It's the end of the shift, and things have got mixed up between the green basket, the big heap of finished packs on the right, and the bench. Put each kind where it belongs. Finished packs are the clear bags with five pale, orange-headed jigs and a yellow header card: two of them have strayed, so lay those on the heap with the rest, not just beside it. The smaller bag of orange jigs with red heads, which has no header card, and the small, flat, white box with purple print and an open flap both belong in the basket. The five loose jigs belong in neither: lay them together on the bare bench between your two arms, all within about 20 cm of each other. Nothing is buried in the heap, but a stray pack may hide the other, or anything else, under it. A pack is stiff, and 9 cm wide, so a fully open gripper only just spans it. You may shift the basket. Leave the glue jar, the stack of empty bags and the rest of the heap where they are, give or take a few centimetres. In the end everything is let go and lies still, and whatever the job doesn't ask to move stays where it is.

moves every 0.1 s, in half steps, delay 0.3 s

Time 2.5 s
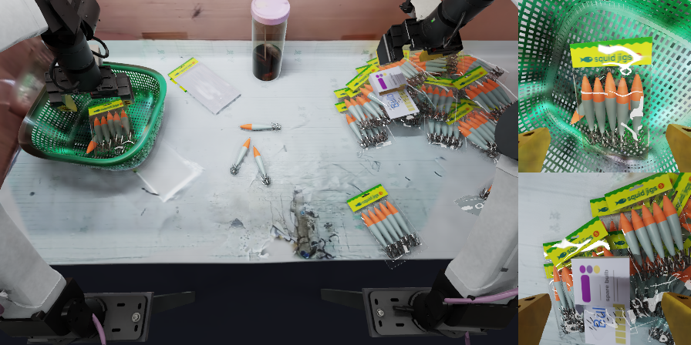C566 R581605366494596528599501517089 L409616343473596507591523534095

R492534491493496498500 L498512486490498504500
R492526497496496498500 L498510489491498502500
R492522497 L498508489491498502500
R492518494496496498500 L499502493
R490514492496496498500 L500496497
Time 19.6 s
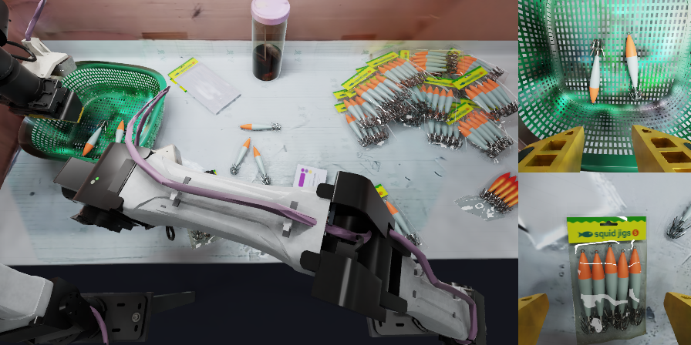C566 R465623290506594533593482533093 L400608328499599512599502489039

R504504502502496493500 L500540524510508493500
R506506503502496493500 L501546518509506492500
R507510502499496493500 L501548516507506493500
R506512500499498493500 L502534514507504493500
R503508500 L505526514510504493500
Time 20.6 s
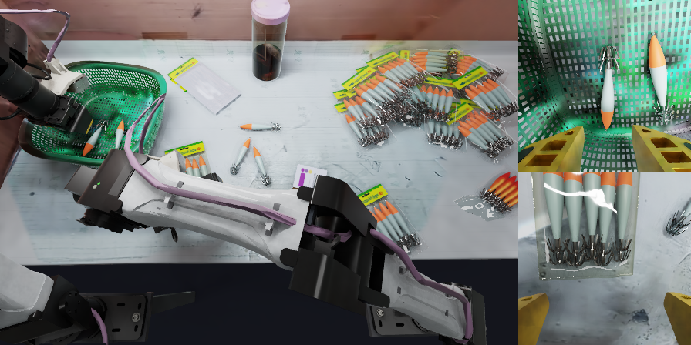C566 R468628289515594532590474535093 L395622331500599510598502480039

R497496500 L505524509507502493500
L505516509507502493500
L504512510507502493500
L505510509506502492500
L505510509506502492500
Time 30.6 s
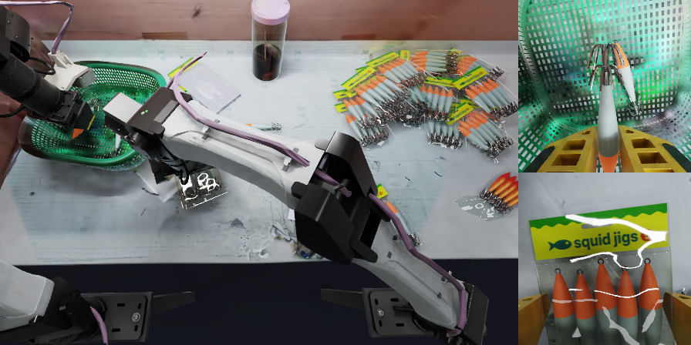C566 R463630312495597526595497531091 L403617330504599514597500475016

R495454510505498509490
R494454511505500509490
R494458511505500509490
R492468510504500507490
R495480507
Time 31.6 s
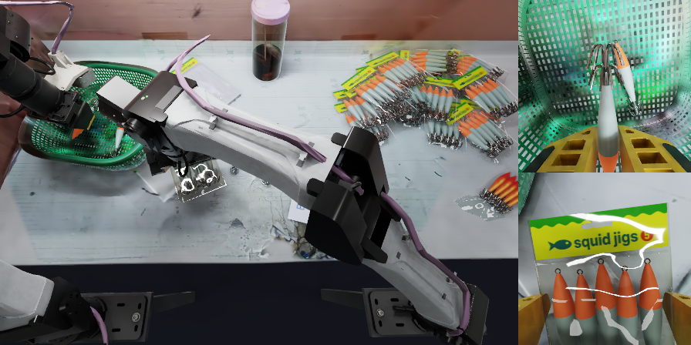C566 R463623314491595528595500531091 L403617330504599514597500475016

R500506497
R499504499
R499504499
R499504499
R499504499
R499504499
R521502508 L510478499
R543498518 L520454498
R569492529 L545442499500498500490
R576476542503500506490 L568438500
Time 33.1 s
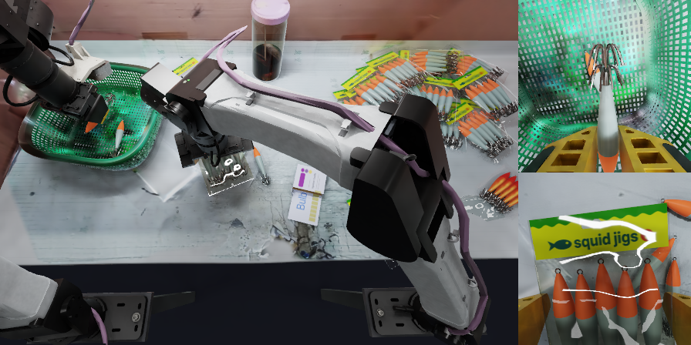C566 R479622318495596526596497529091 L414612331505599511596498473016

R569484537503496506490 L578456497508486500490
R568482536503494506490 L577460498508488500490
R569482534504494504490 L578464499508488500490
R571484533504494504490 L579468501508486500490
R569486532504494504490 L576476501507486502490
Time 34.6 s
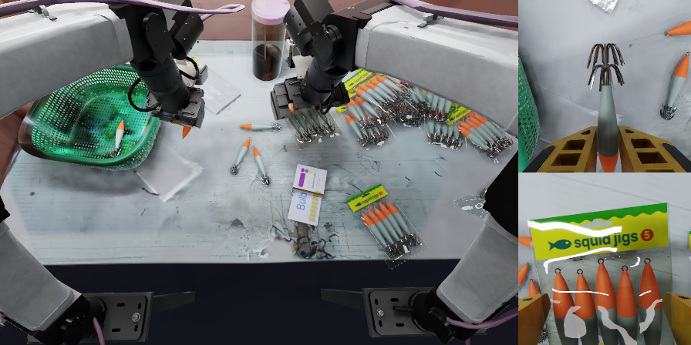C566 R526614340493596529596499527091 L464614328503599512598499480016

R570492526503492503490 L525580510506492500490
R571494527501494504490 L514580512507492502490
R569494529501494504490 L502568511507494502490
R569492532503492503490 L499554511507494502490
R566490534503492503490 L501530513508496500490
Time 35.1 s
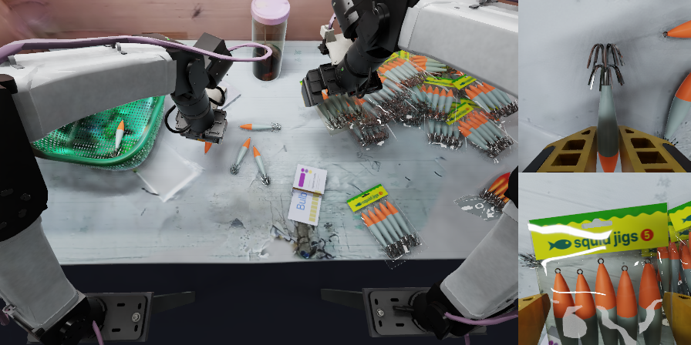C566 R542612347493595529596499526091 L471629328502599510598500482016

R566494534501492504490 L499514511507496499490
R568502533498492504490 L498506507506496500514
R569514532496492501490 L497506503504496502513
R568524530493492501490 L494506500503496503511
R567528529491492502490 L493506498
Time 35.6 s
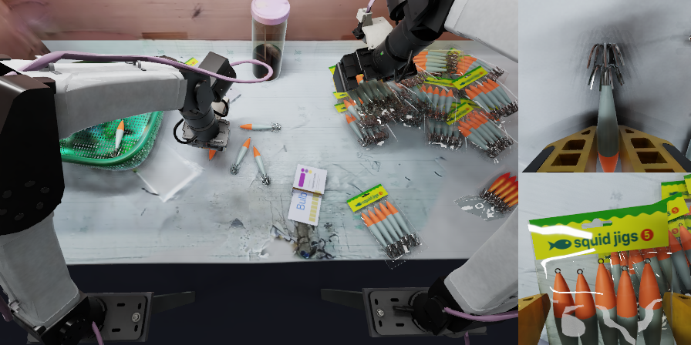C566 R558608354492594533597499526091 L472637329503599513599499484016

R565528530493492504490 L493474498
R567526529493494504490 L494442500
R542544519493494504490 L486414502501498501510
R518562508493494504490 L480388508503498500510
R499578501493492504490 L474372513506498497506
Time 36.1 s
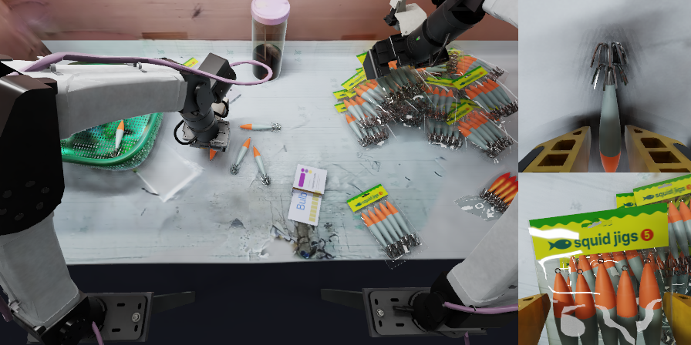C566 R575606361493594534597498526091 L471638329502599513599500485028

R489572499494492505490 L477396510506498497500
R489566502494494505490 L463406507
R490558507497496506490 L452414501500498500500
R491558505497496506490 L443404503500496500500
R491556502495496507490 L433394510504496499500
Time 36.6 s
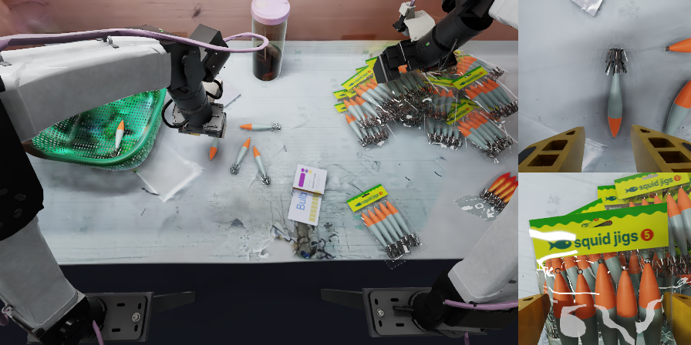C566 R581611362494595532596498526091 L470625330501599514599500487037

R490550501494496505490 L429394511506496497500
R490544501496498504490 L448418502
R490540501496498504514 L445434499
R493540498494498505500 L441444500503502497500
R493538498494498505500 L427448506
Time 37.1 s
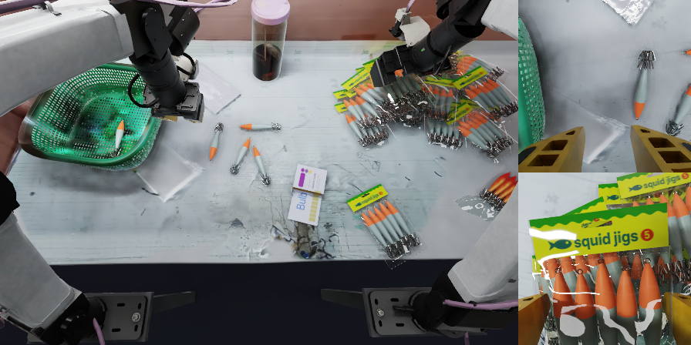C566 R581614363493594533596498527091 L458612332500599513600501493037

R493536495494498505500 L416446512506498495500
R493498493494498503500 L419450512506500495500
R496454493 L424454512509502495500
R499444496 L453458508509506495500
R496440471497498503500 L453464508509504495500
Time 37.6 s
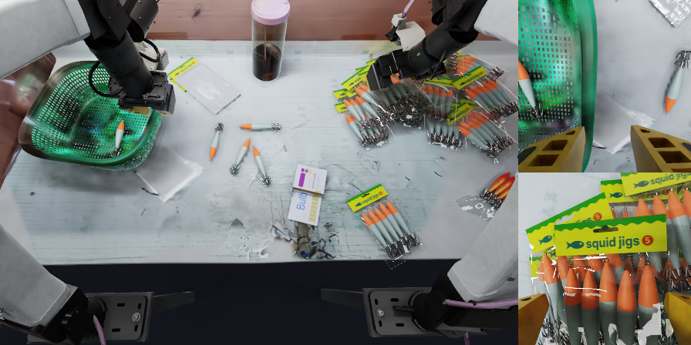C566 R580618363491595531596500528094 L443609334498599510600503497037

R494450440493496504500 L446468509509504495500
R492460410491494505500 L434484511507502493500
R489458399493492507500 L424496512509500495500
R486460399494492505500 L429510511507500496500
R490466406497492506500 L444528510506502495500
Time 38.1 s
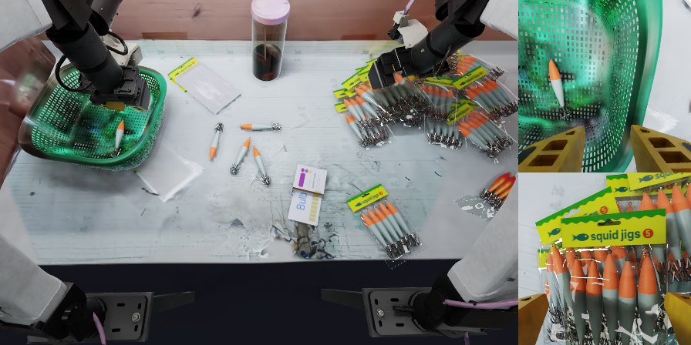C566 R579615360490596528596502529094 L431608335498599510600502499037

R492474408497494506500 L453538513506502495500
R493476409497494506500 L457550515506502495500
R494476413498494507500 L462562515504502496500
R494478416498494507500 L465572515504502496500
R494482413498494507500 L478570515504502496500
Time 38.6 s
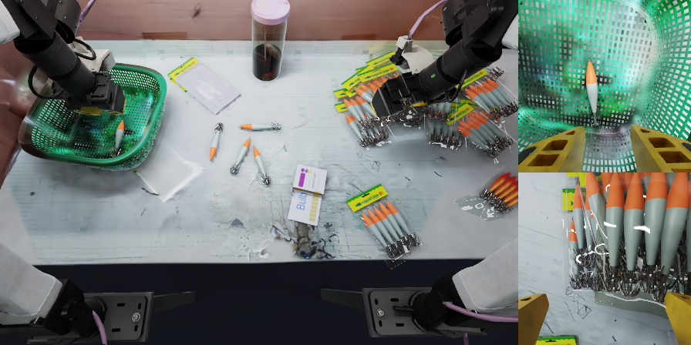C566 R576614341485597519594508533094 L417613336497599511600502503037

R493486412497494506500 L489562515506504495500
R492490410497494506500 L496536517507504496500
R491494413497494506500 L501516516507504496500
R493496415495494507500 L501502513507504496500
R493498415495494507500 L500500508504504496500
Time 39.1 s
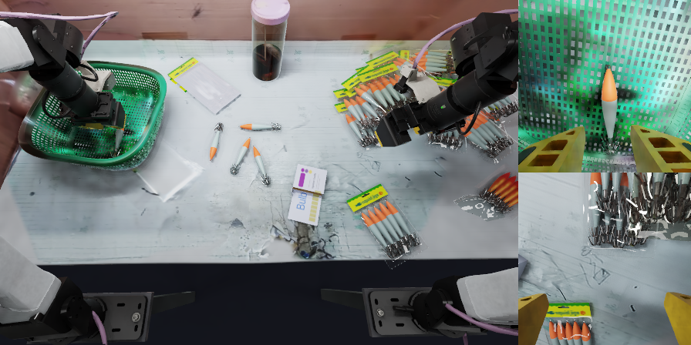C566 R575616321481597512593514535094 L411627336497599510600502505037

R493500412495494507500 L501500504502504496500
R490502409493494507500
R489502407493494507500
R490504412493494507500
R493498433494496505500
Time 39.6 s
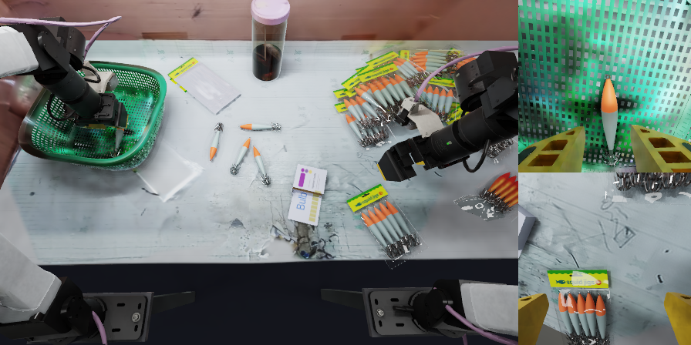C566 R573619304477597507591519537094 L411629337497599512600502504037

R494498440494496505500
R493498447494496505500
R494500443494496505500
R494498449496496504500
R496494463
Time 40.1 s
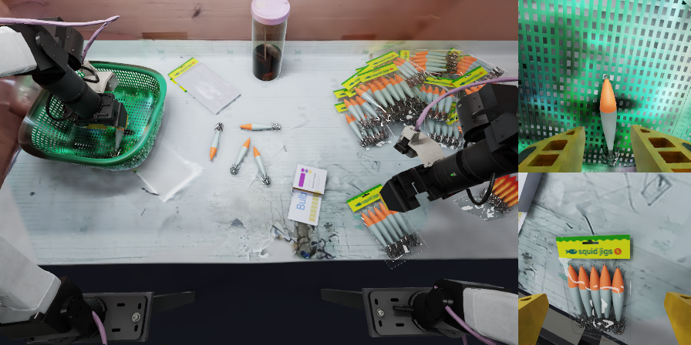C566 R572622292475597502589522539094 L411629337499599512600501503037

R496498474
R497504481
R497508481
R498508486
R498508491500500503500
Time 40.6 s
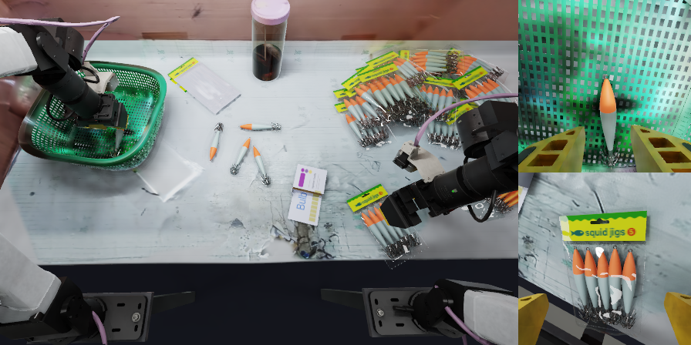C566 R572624285473596499588525540094 L411629337499599512600500503037

R497508494
R499504496
R499502493
R499498493
R499496493
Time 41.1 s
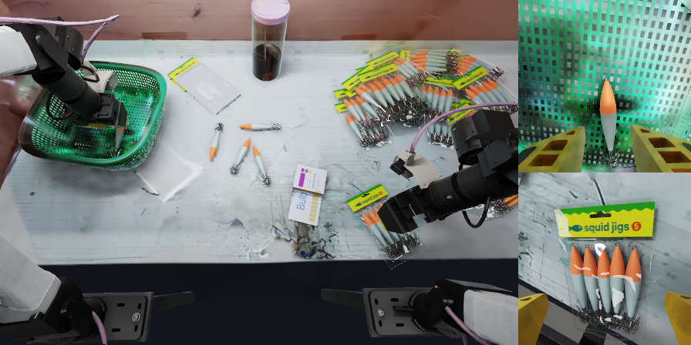C566 R571627284473596499588525540094 L411629338499599513600500503037

R498496491
R498494491
R498496491
R499496490
R499496493
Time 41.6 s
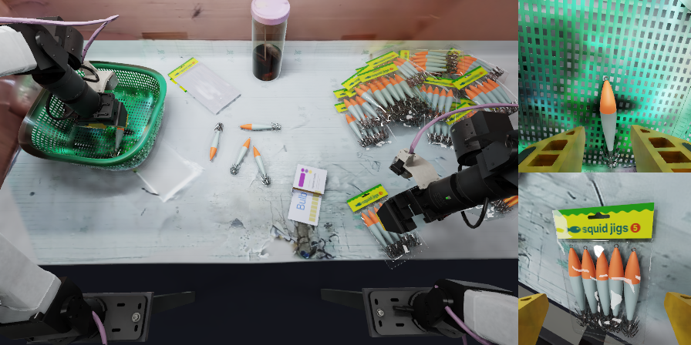C566 R571628284473596499588525540094 L411629338499599513600500503037

R500496494
R500496497
hold
hold
hold
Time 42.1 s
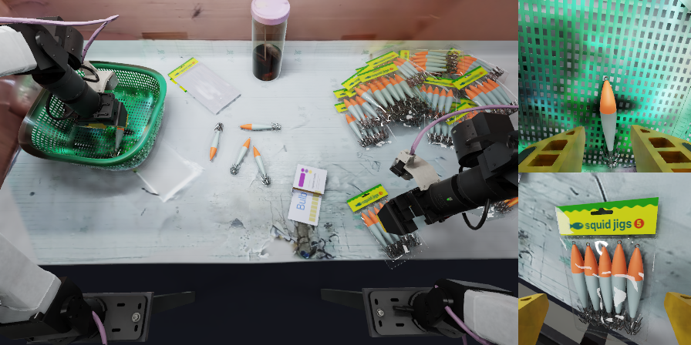C566 R571627283472596498588526540094 L411629338499599513600500503037

hold
R502510496499498499500 L500520497500496500500
R505522490497498497500 L500540494499494499500
R505532490 L500550494499494499500
R504536496 L501558489497494500500
R507534505 L500548492
R505530509 L500538494
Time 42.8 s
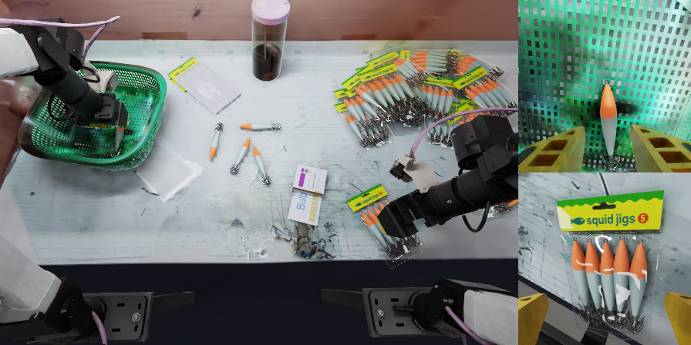C566 R571628282472596497588527540094 L411629338499599514600501503037

R507528510 L500524497
R505526509 L502518496
R504524507 L502514493499498499463
R501520504 L502514490499498499463
R493512501 L503514489496498498484
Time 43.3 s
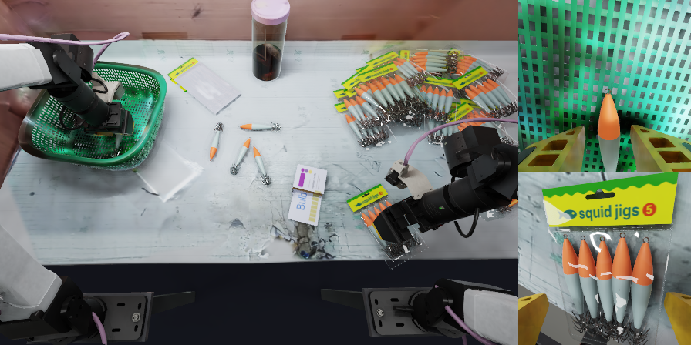C566 R571633280472596496587527540094 L411637338499599513600500505037

R486506497 L501514489497498500485
R482504495500500494500 L501514489497498500485
R478504493503502494500 L501514489497500500485
R482506495508504490500 L502488490
R485510495512504486500 L503464489
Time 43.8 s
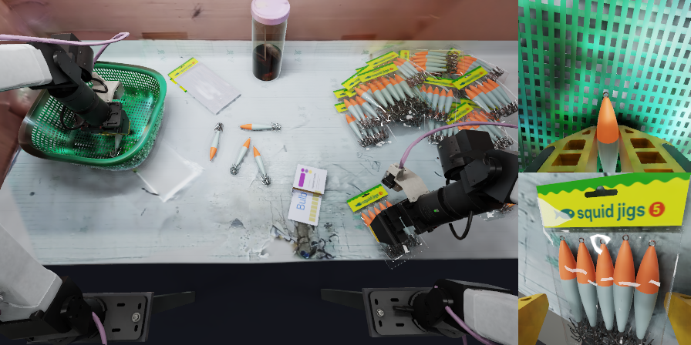C566 R570635280472596496587527541094 L411637338499599514600500505016

R490510498515506484500 L506434489
R496512501516506482500 L509406492
R501512507515508484500 L510388502
R504514510516508482500 L522374507508500500490
R504516510518508481500 L537374502507500499490
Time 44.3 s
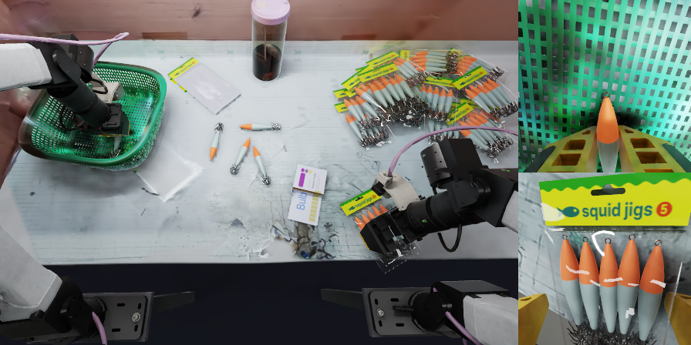C566 R566635277476597500587522545094 L411637337499599511600500505016

R502514511516506482500 L541392495
R505516512518508484500 L543410494
R506518513518508484500 L537422490
R511518512515508487500 L526436493
R513516515509508492500 L516444496507498502490
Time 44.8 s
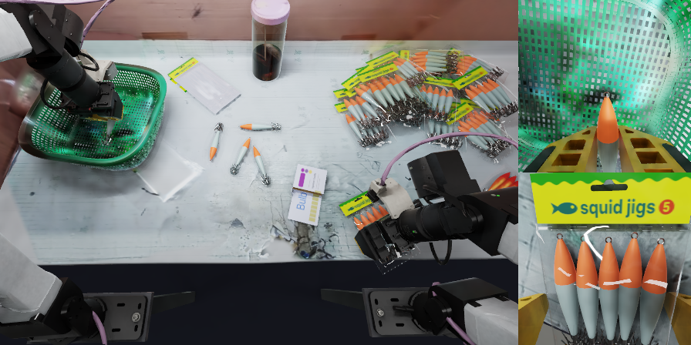C566 R565637277485598510588508546094 L415621338500599511600500505016

R514514512505508493460 L507450499507498502490
R510512508502504496460 L503452503510500502490
R508510506502504496460 L504452504510500502490
R508510506502504496460 L503452506511500503490
R508510506502504496460 L503456506510500502490
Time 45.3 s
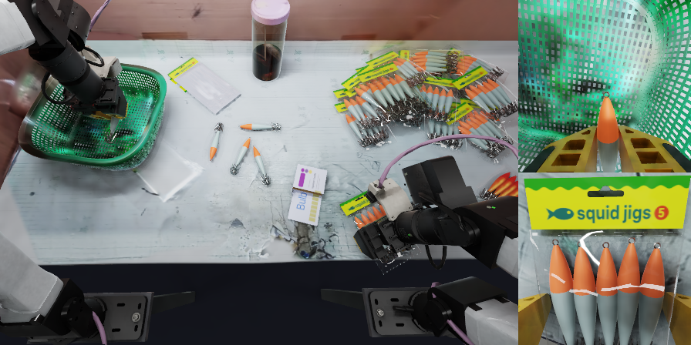C566 R565638278489598517589502546090 L418618337500600508600499506016

R508484506502504496490 L501470504507500502490
R508458506502504496490 L500490503
R515444519502504496490 L499506499
R517436533504504496490 L500510497
R520446536504502496490 L500510500
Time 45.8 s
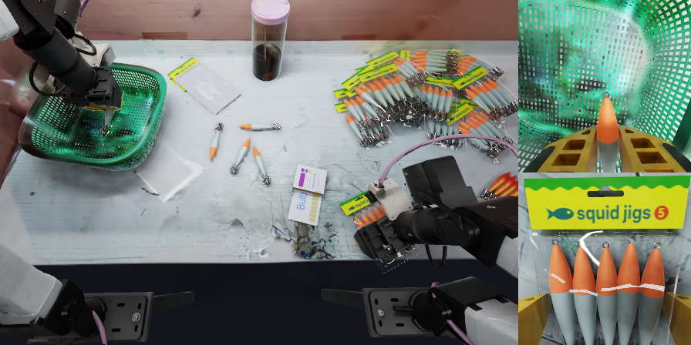C566 R566638277489598516589502545089 L419611338500599514600500506016

R516458529 L500510500
R515468522 L500510500
R509478519 L500508500
R506480522 L500508500
R505480523 L501508499
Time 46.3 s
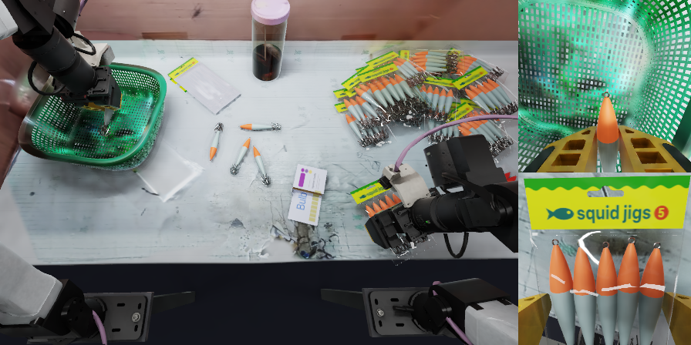C566 R569628281491598517590501543089 L419611337499599513600500506016

R506478527 L501508499
R508476530 L500508500
R507478529 L500508500
R506480527 L500508500
R503484524 L500504500
